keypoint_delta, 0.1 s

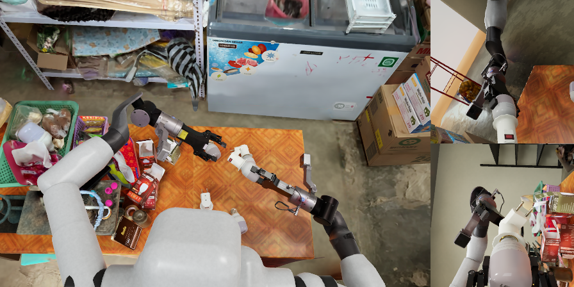R 127 1031 391, -88 -13 45, -12 99 7, 50. L 9 990 449, 87 36 -35, -49 75 -45, 54. Camera 1240, 0 90 43, 100 0 0

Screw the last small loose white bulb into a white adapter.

R512504505495531509514509515 L491498503499502499503495504
